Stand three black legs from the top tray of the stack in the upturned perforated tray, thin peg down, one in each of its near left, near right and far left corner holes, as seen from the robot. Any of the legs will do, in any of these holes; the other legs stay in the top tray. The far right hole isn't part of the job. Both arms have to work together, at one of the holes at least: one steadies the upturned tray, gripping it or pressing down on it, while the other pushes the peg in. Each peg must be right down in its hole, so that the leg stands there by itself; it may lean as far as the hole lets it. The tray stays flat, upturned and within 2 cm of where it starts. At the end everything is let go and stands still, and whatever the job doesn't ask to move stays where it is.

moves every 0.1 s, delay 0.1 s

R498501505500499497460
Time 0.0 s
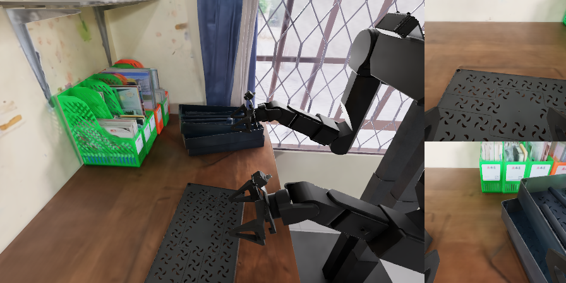C533 R520610456406533505506500600099e636625461 L511613342407536505506502600099e626626323

R496501512500499495460 L499498502
R491502525500497490460 L499498502
R485503537501496485462
R479502554503496481478
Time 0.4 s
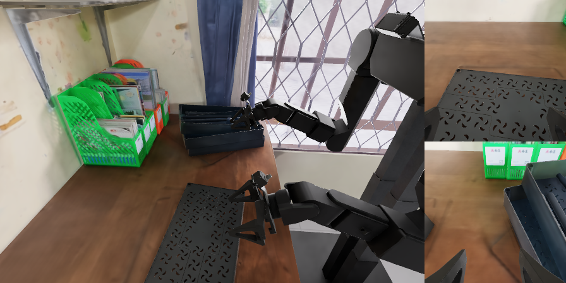C533 R518614462413549499499499600034e631622470 L511613342407536505506502600099e626626323

R477506559502495477493
R476507564503495476500
R477509563501495475500
R479509556501496477500
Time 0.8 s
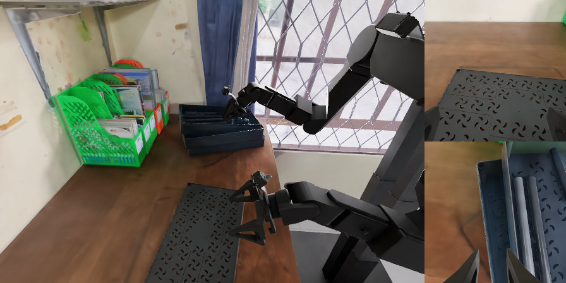C533 R511618483436577493487499599025e616611490 L511613342407536505506502600099e626626323

R482509548501497480500e465458538
R488508528499498486500e477467529
R494507522501499490500
R497503508499499495500
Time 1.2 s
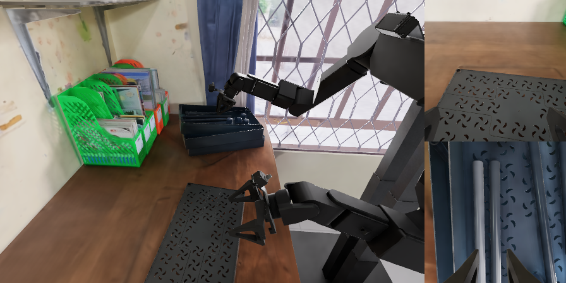C533 R507621497453588492484500599025e606599502 L511613342407536505506502600099e626626323

R496499500
R497497497
R497496497
R497496498
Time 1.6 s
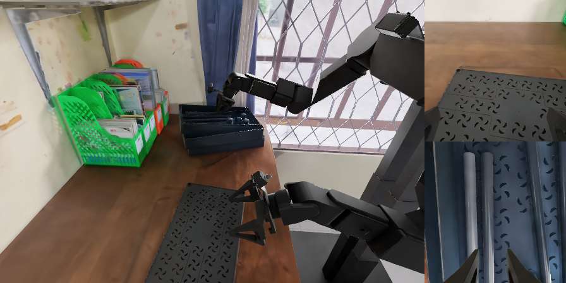C533 R507622499456589492483500599025e605597503 L511613342407536505506502600099e626626323

R497496498
R497496498
R498498499
R499499498
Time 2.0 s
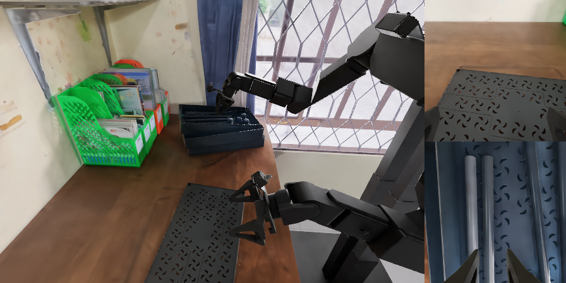C533 R506621499456589492483501599025e605597503 L511613342407536505506502600099e626626323

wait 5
R503503500
R506506500
R514515500
R521523500499500500500e525499511
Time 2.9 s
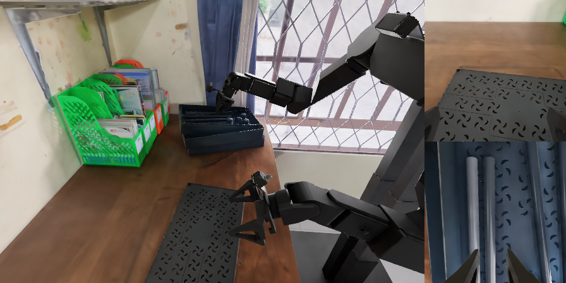C533 R506622498455589491483501598025e606597504 L511613342407536505506502600099e626626323

R524531501e527498513
R523532507503500496500
R512525503
R505522500
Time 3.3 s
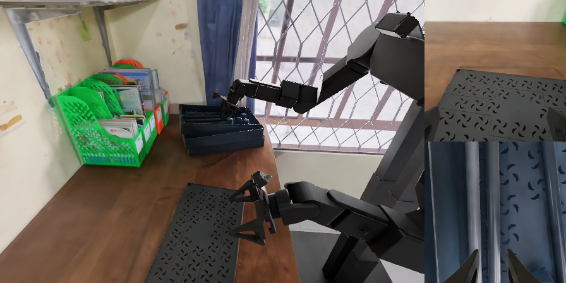C533 R512630497454588489483504599025e612598505 L511613342407536505506502600099e626626323

R504519501
R504517500
R505512501e503497504
R505509502e503496505
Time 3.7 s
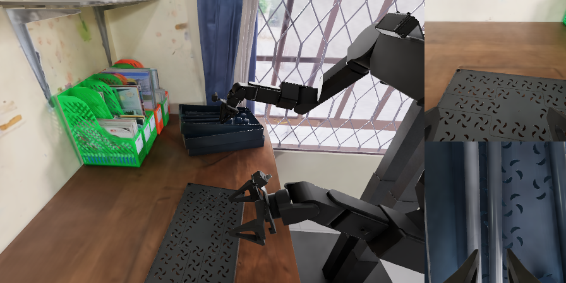C533 R511633497454588489483504599025e612598505 L511613342407536505506502600099e626626323

R505507503
R504503507
R505504505
R505504505
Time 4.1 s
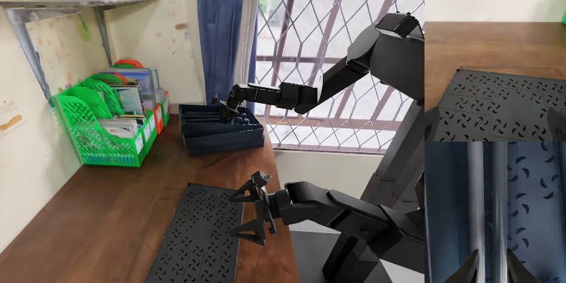C533 R511634496455589489483504598025e612598505 L511613342407536505506502600099e626626323

R504503504
R503504501
R503504500
R502503500
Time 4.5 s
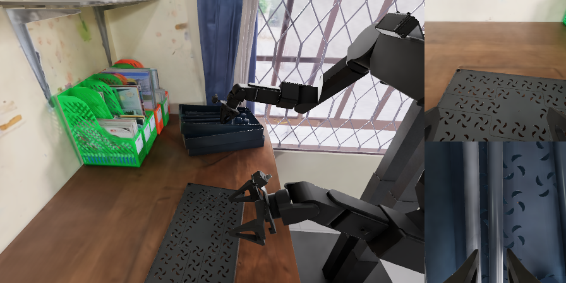C533 R512635497455589489483503598025e612597506 L511613342407536505506502600099e626626323

hold
hold
hold
R500501501 L499495503500501499460
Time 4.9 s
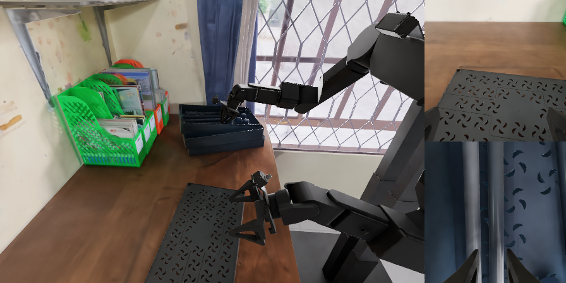C533 R512635497456589489483503598025e612598506 L511613342407536505506502600099e626626323

L497490506499502497460
R500503502 L491472515498506495462
R500505502 L486456523498509493482
R498510502 L481439528497511493500
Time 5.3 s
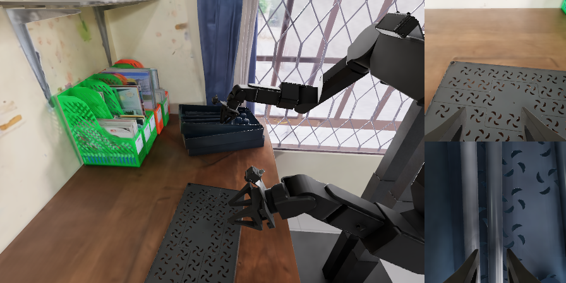C533 R512636497455589489483504599025e612598506 L511610345412547508511502599048e618625323

R496513501 L481436530496512491500
R495514499 L479433533495513491500
R493510499 L479435532495513491500
R493506496 L478439532496512490500
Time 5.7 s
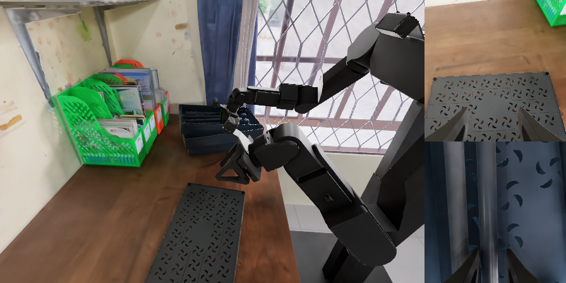C533 R512641499456589490484503599025e612598506 L505587360425562524529498596045e587613321

R493500496 L479449515485511488500e405343403
R494500496 L480454514487509488500e433365455
R494499496 L480455517490508492500
R494499496499499501475 L487475514495505493500
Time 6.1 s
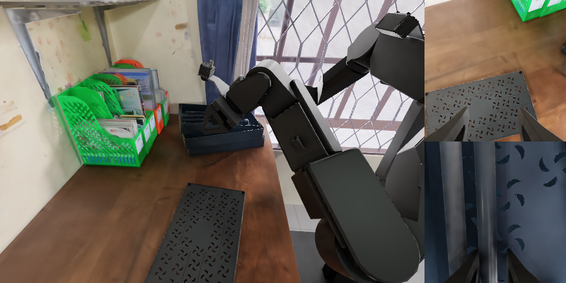C533 R512642499456589490484503599025e611598505 L497561372443576531547500588045e554565295

R494499495499499501475 L490490507497501495500e489466503
R495499495499500501485 L497497506499502497500
R495499495500500501486 L496497500
R496499495500499501486 L498499499
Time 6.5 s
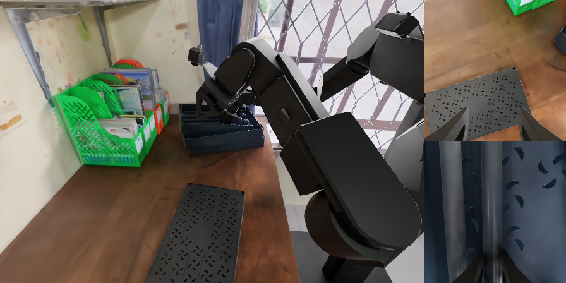C533 R511642499456589490484503599016e611598505 L496560374448580530549499587045e549554296

R497500497
R499500499
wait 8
R502494500
R504488501
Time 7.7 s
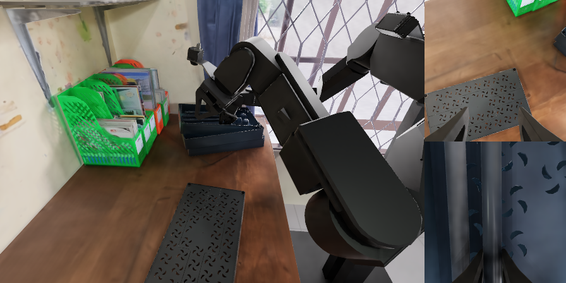C533 R510642498456589489483503599016e611598505 L495560374448580530549499587045e549552296

R508472502 Le500484495
R511456506 Le500479494
R513443507500500504490 L499500494497499500500
R516438510500501504490 L500503495
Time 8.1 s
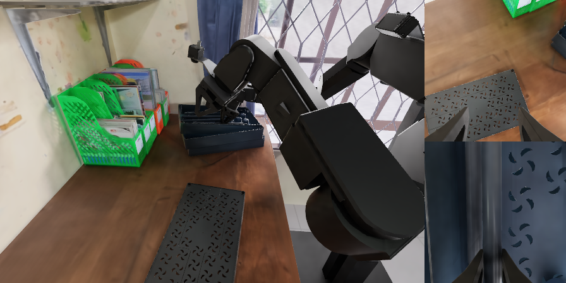C533 R514630496457590488483505598016e612596507 L495559375447580530550500587045e549548295

R509444491499498507490e511483518 L501503500e501482494
R502452476498497510490e506486514 L501502501e501476493
R496464457498494512490 L499498496
R488469441495493515490 L501498500
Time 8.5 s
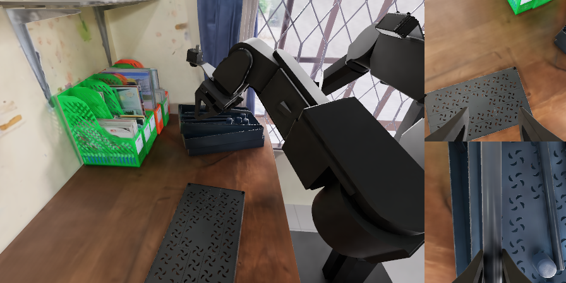C533 R514612490448584485481506598016e614594509 L495560374448580529549501587045e549544294

R486475429493492515490 L502501503e501481496
R485475429494492516490e483514480 L501502502e501476496
R484473435494492518490e483512481 L499498496
R485473438495492518490 L500501498
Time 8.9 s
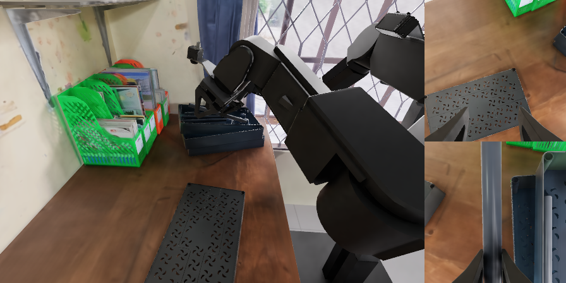C533 R507606462434569471470510595016e609601500 L495559374447580530549500587045e549539293

R486481440492492520490 L501503501
R487486439490490522490 L501503501e502482498
R490497448490490523490 Le502480497
R491508452489490523490 L498496496
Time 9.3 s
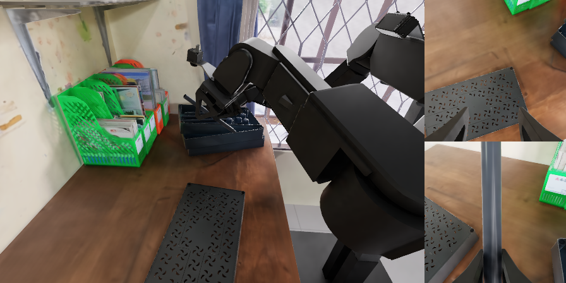C533 R499595436419535453453507588016e604608489 L495560375449581529550500587045e549537292

R492521455489491520490 L500500505
R490521455489491520490 L500501513
R489518455489490521490 L500501532
R486518456489491521490 L500503548e478486539
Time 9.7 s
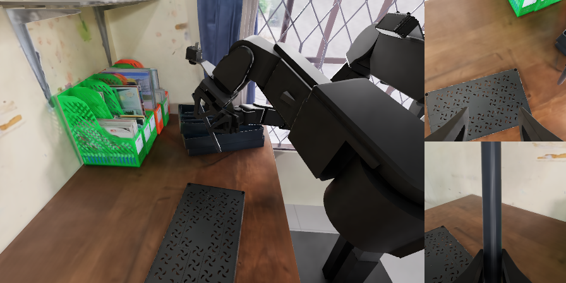C533 R497598417421499439439502579016e602613480 L495559374447580528547499588045e549535294

R484514462491492519490 L501509560500504500500e475488549
R482509466492493517490 L499513553
R486508480495496511490 L497522533
R489510490498498504490 L497526521
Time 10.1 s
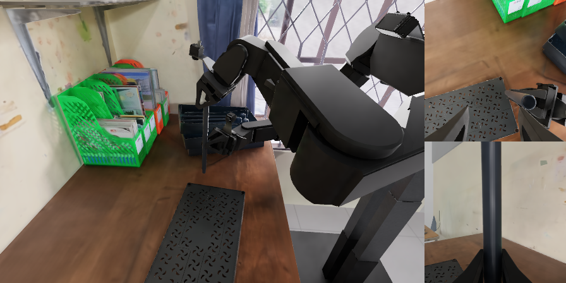C533 R492601398436465432429493570016e592613470 L494562394447579531549500587045e542534307

R495506501 L498526509
R495502506 L500522507
R497497506 L501511507
R497496505 L501507507
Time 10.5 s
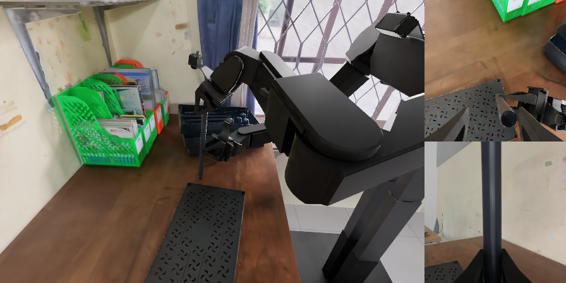C533 R492604397437465431428492569016e589612467 L493568395447579530548500587045e541537310

R497497506 L501506507
R497497505 L501506507
R498498505 L501506507
R499499503 L502506507
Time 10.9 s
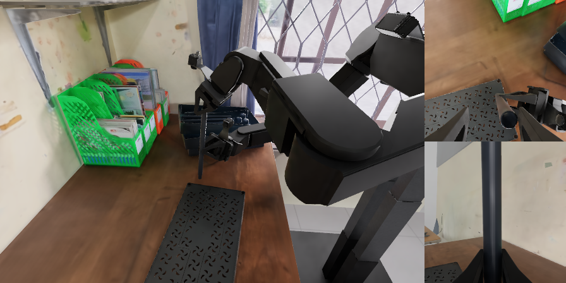C533 R492603397437464431428492569016e589611467 L493568395447579530548500588045e540537310

L502504505
L501501503
hold
hold
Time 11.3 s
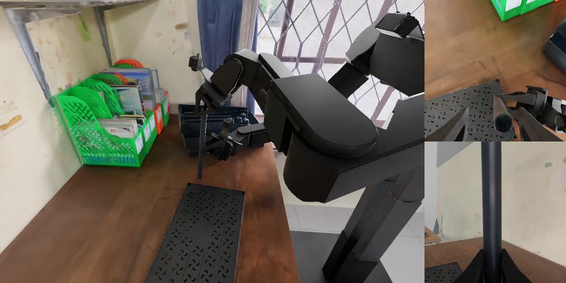C533 R492603397437464431428492569016e589611468 L493570396448580530549500587045e540537311

hold
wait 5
L500503500
L500506501
L501511502
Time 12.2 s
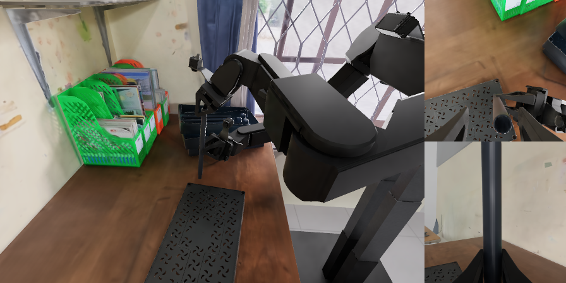C533 R491603397437465431428492569016e589611468 L493570397447580530549500587045e540537312

L502517503
L504521504
L503519503
L502509502500500500460
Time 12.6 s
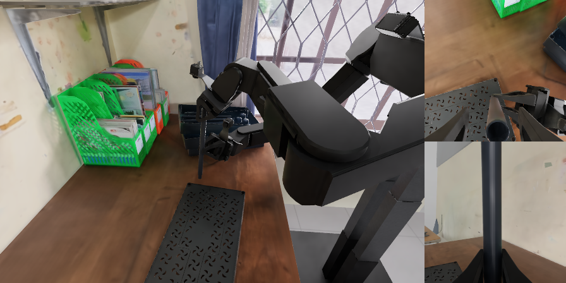C533 R491603397437465431428492569016e589611468 L494576398448580530549499587045e540540312

L501505500500500500460
L500502500500500500470
L500502500499500500484
L500502500499500500484
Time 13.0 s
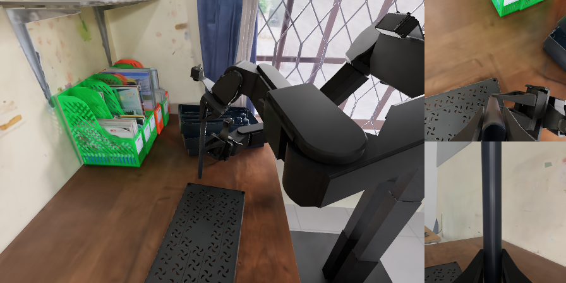C533 R491603397437465431429492569016e589611468 L494576398448580530549499587017e540541313

L500502500500500501484
hold
hold
hold
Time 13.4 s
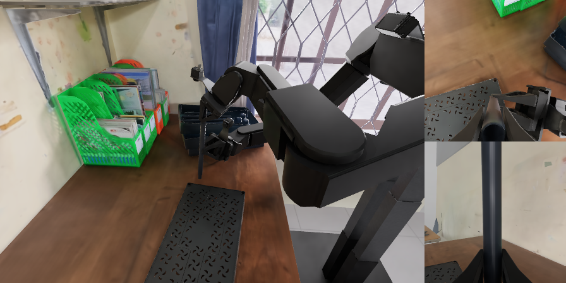C533 R491603397437465431429492569016e589611468 L494577398447580530549500587017e540541313

hold
R500500499500500500520
R500500500500500500520
R500500500500500500516
L499497499
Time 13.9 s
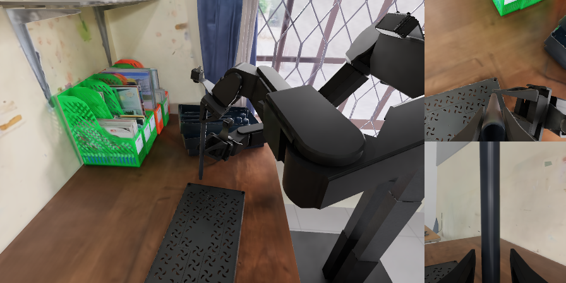C533 R491604397437465431429492569033e589611468 L494578398448580529549499587017e540542313

L499496499
L499497499
L499497499
R502501502 L499498499
R504502504
R510506514501501499500
R515511524502501497500
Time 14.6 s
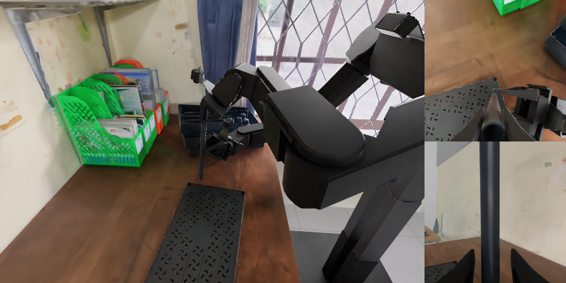C533 R492603398437465431429491569033e590611469 L494578398448580529549499587017e540542313

R516517542504503491500 L496500492500498500490
R514521553507505485500 L493500484500497499490
R506513564510506481500 L485501468500494499490
R500507567512507479500 L476502449499490499490
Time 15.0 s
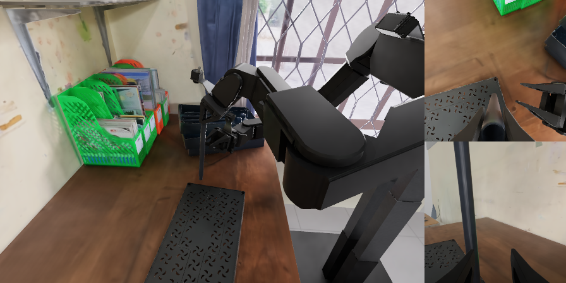C533 R495610417428487432431499573033e599610482 L493578395448580528548500588017e541541310

R496502569514508479500 L469502434500487498490
R496504568513508477500 L466501432500486498490
R494503569513508477500 L466501430500486498490
R490500570514508478500 L468504431500486498490e517508471
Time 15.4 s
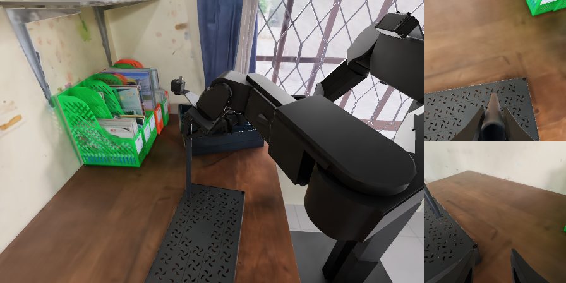C533 R494616444425529441440508580033e602603496 L482579372446582519534500594017e546541298

R487496571514508479500e488472524 L468503430501485498490e517510474
R488501573514509477500e485471520 L469507430501486497490
R489506574513510475500 L469506428500486497490
R490507574514510475500 L468504427501485498490
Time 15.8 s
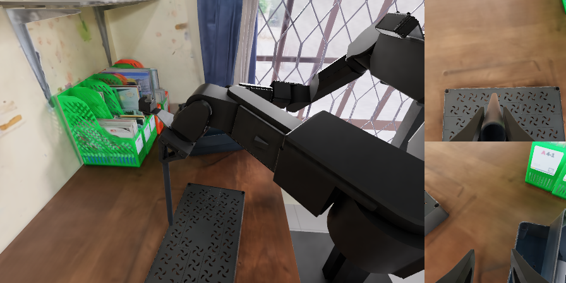C533 R490615472435564458452508587033e596591504 L470580348445583511520500598017e551542290

R490508574514509475500 L472503433501486498490
R492511571513509474500 L476504439500487498490
R493512566512510476500 L483506453500490499490e505506495
R495512561511509479500 L489508464501493499490e505509495
